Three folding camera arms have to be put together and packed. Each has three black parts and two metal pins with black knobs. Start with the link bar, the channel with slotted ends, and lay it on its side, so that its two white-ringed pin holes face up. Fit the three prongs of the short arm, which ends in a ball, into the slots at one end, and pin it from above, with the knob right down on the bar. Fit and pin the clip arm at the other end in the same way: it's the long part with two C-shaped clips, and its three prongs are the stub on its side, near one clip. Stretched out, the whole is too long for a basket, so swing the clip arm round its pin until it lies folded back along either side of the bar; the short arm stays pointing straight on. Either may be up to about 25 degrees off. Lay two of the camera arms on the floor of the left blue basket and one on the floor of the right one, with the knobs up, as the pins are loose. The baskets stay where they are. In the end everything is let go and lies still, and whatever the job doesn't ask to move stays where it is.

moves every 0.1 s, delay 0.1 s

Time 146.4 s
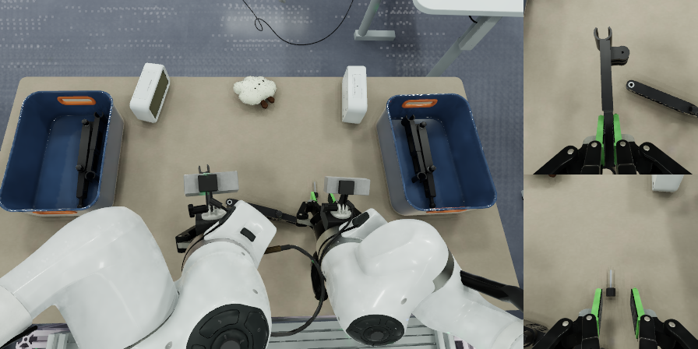C571 R541670299500569572600500500036e596544198 L484651278484586548598508519011e414542178

R497500499 L494560495507502496490
L506539499504501497490
L507523500
L504505502
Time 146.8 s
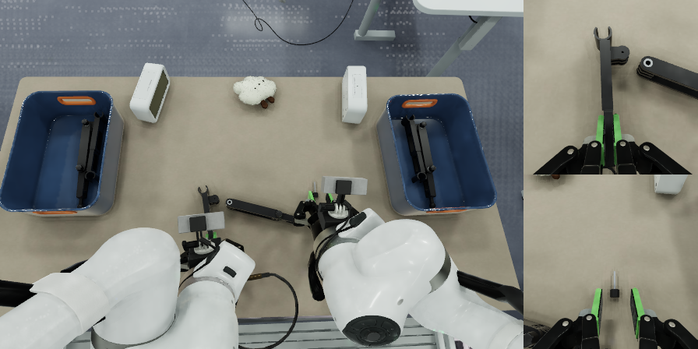C571 R540670299500569573600500500036e595544198 L481672275489582556598501518011e417543185

L503501501
hold
hold
hold
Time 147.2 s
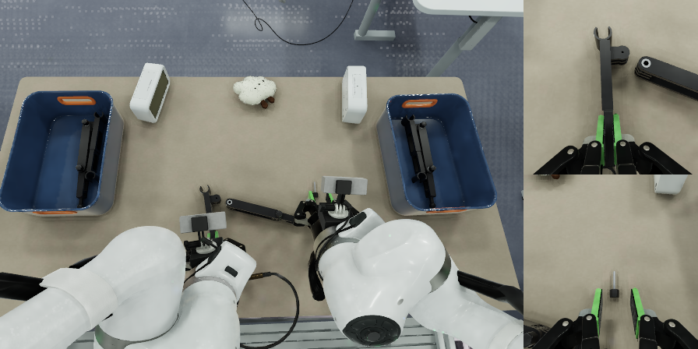C571 R540670299500569572600500500036e595544198 L482673275489582556598501518011e417543187

hold
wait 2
R499507506
R498513511500502500500
R498516510
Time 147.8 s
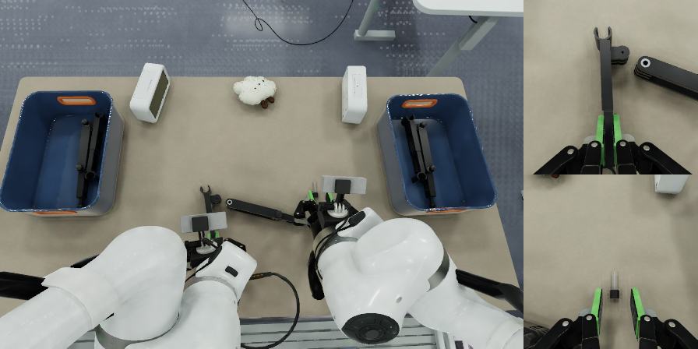C571 R540671300501569572600500499036e595545200 L482673276489582556598501518011e417543187

R498512505
R499504500500499500464
R500502500500500500464
R500500500500500500466
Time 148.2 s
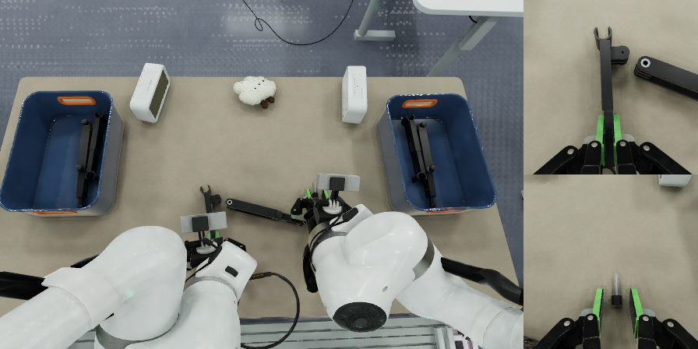C571 R540676302501569572600499499029e593546205 L482673276489582556598501518011e417543187

R500501500500500500476
R496488500498502504485
R492475499495503507488
R495474492492513507488
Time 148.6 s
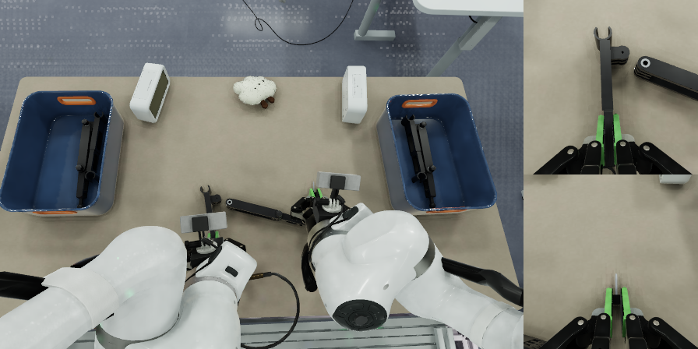C571 R538673302500571570600503497012e593546204 L482673276489582556598501518011e417543187

R502488488493514504488
R502497479491521502490
R500491481490529508490
R499487480487534510490
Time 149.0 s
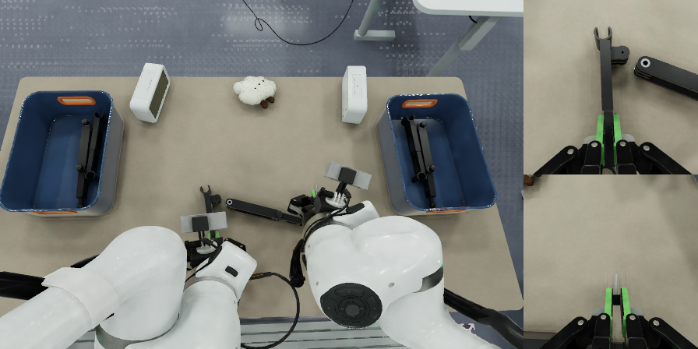C571 R538668298510579560595511470012e595544197 L482673276489582556598501518011e417543187

R488490487484528517490
R481493497482524524490
R477494504482516526490
R482497501487508516490
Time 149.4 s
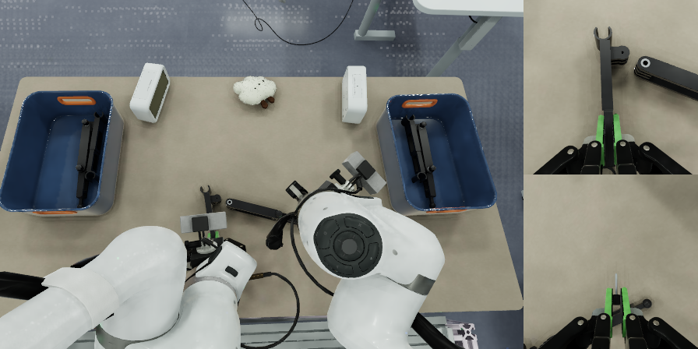C571 R533664294507593535570521432012e595543195 L482673276489582556598501518011e417543187

R478496502487506517490
R485498502491506513490
R476495504487504518490
R482497501490503512490
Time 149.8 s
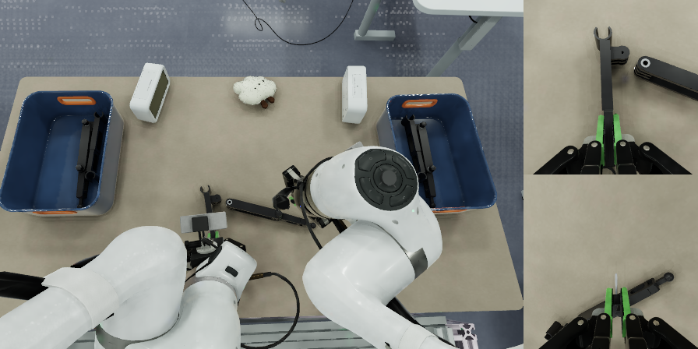C571 R525662295488597519557523421012e594545199 L482673276489582556598501518011e417543187

R470494504486502519490
R460493504481503523490
R444491505477500529490
R440489504475499525490
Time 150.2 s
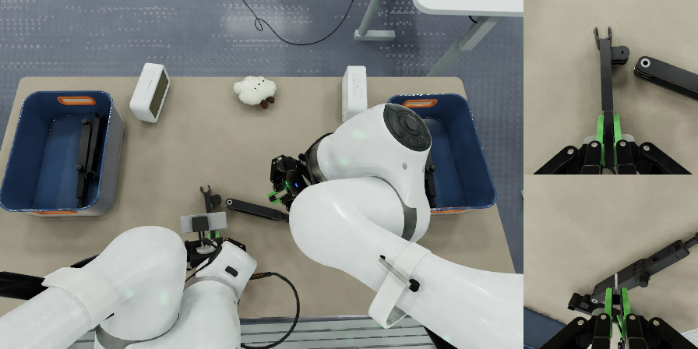C571 R511660295460592497548517414012e592548207 L482673276489582556598501518011e417543187

R438490499474500522490
R459499498481501513490
R482510501489502505490
R498509498496502500490
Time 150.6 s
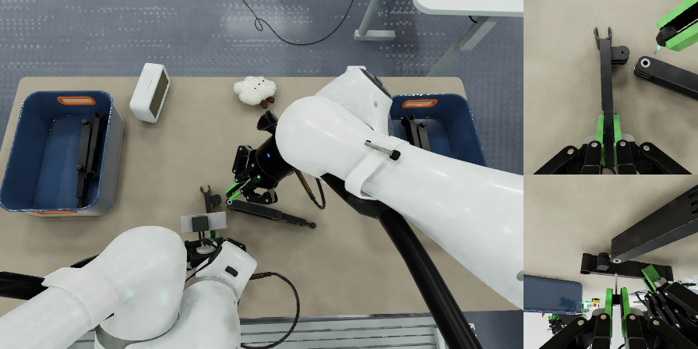C571 R491659295439574471544501410012e588557224 L482673276489582556598501518011e417543187

R498499498
R500497499
hold
R501501498
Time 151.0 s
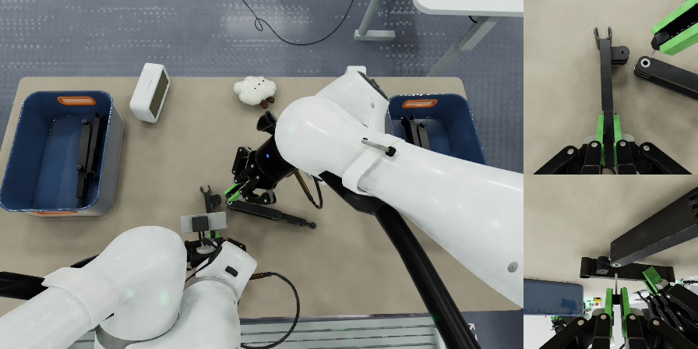C571 R491660295439573470543499410012e588558225 L482673276489582556598501518011e417543187

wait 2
R499499500 L502503498499500500490
R498498500 L504505497
R498498500 L506504497
L506501498
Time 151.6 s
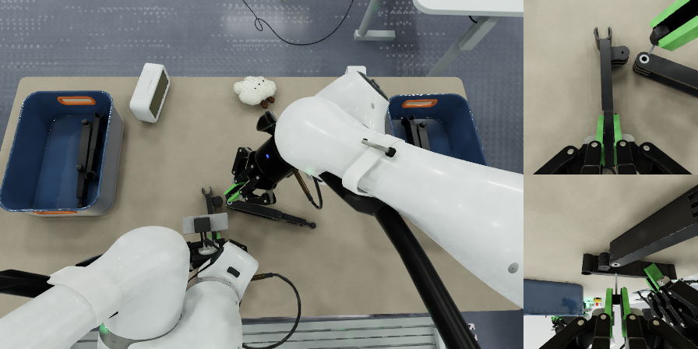C571 R491659295439573470543499410012e588558225 L483674275489583555598501518011e418544188

L505500499
L504501498
L503501499
L502500499
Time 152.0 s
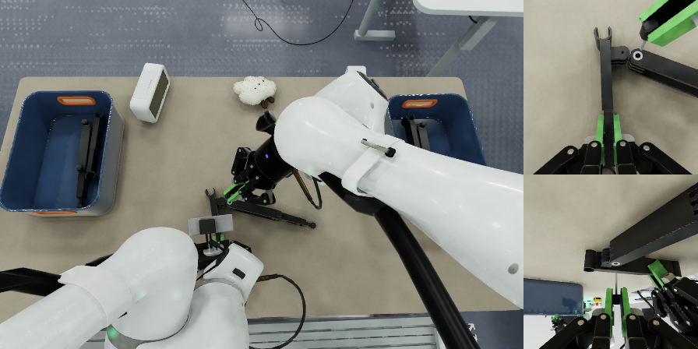C571 R490659295439573470543499410012e588558225 L485675274489583555598501518011e418544189

L502500499
L502501499
L503500499
L504499499
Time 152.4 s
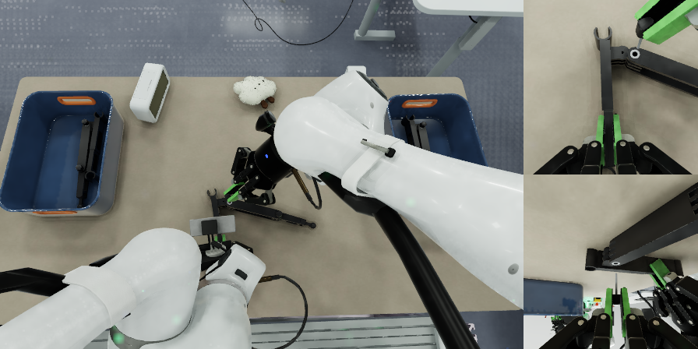C571 R490659295439573470543499410012e588558225 L486675274489582556598501518011e419544190

L505500498
L506501498
L507501498
L507500498
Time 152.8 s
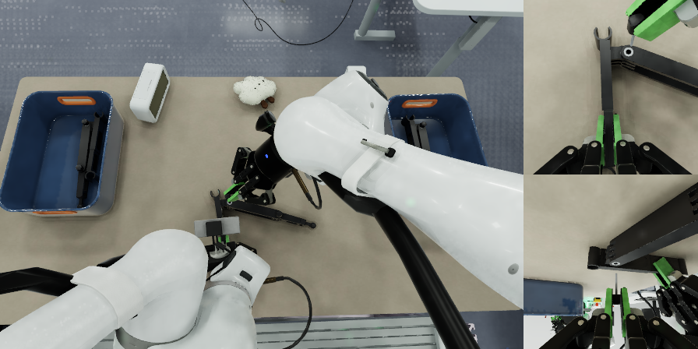C571 R490659295439573470543499410012e588558225 L488675274489582556598501518011e419544190

L504500498
L501500498
hold
hold
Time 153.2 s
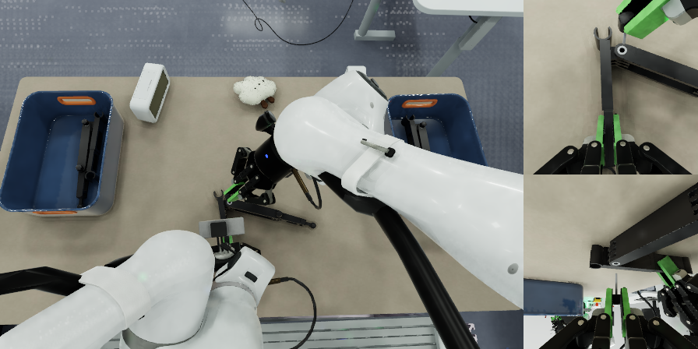C571 R490659295439573470543499410012e588558225 L489675273489582556598501518011e420545191

R500504500
R500508500
R500509501
R499508501
R499505500
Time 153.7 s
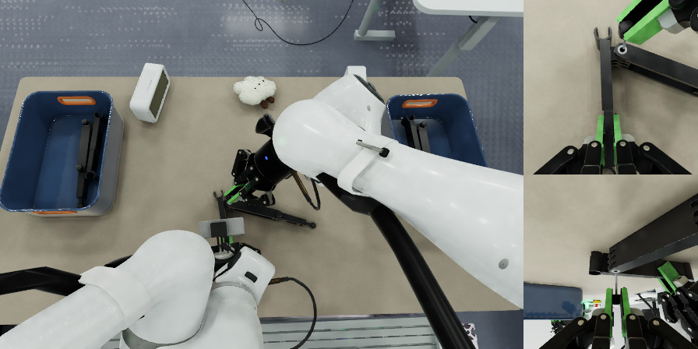C571 R490662295439573470543499410012e587559226 L489675273489582556598501518011e420545191

R499505500
R500504500
R500504500
R500505500
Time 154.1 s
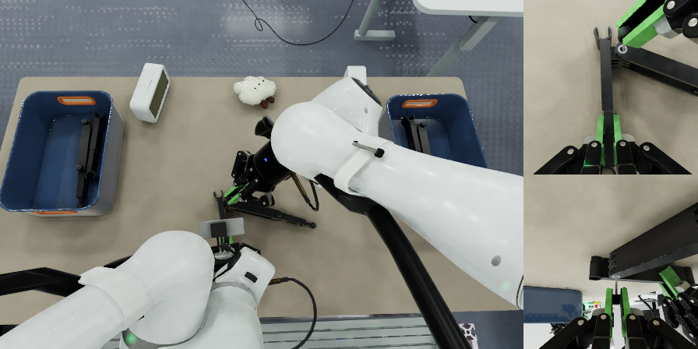C571 R490664295439573470543499410012e587560227 L489675273489582555598501518011e420545191

R500507500
R500506500
R500504500
R499500500
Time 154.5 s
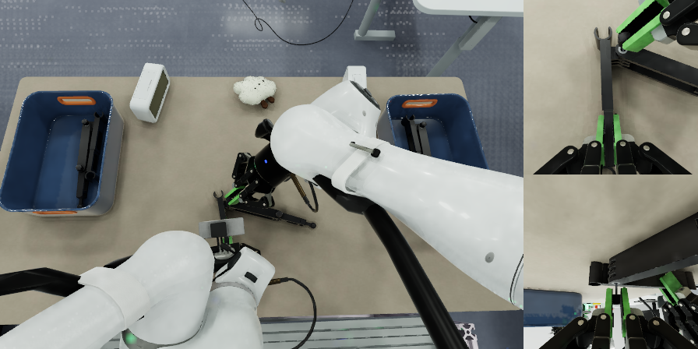C571 R490666295439573469543499410012e587560227 L489675273489582555598501518011e420545191

hold
hold
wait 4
R501504500
R501507500
